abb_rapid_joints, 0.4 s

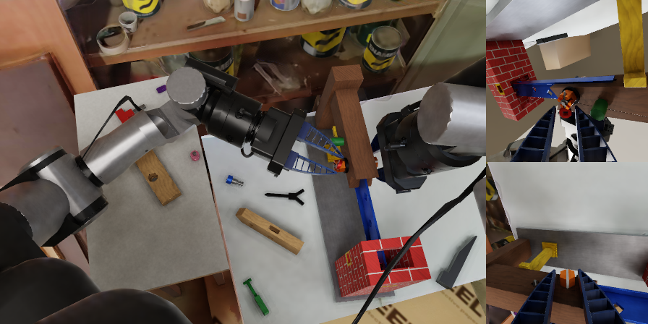R joints -103 -29 86 -47 -112 68 -12, 519 8 132, 14 23 -96, -62 -74 -26, 30. L joints -24 30 -4 -83 108 63 3, 462 58 144, 35 -93 -13, 92 32 22, 26. Camera 152 -21 775, 29 28 -91, 69 -72 0
T_ROB_R: MoveAbsJ [-102.8,-29.1,85.9,-47.4,-111.5,68.4,-11.9], vmax, fine, tool0;
T_ROB_R: g_MoveTo 30.1;
T_ROB_L: MoveAbsJ [-24.2,29.6,-3.6,-83.4,108.3,63.1,3.2], vmax, fine, tool0;
T_ROB_L: g_MoveTo 26.5;

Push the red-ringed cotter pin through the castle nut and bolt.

T_ROB_R: MoveAbsJ [-102.7,-29.1,85.9,-47.5,-111.5,68.4,-11.9], vmax, fine, tool0;
T_ROB_R: g_MoveTo 31.2;
T_ROB_L: MoveAbsJ [-18.7,34.3,-0.6,-90.8,107.0,62.5,0.8], vmax, fine, tool0;
T_ROB_L: g_MoveTo 27.4;
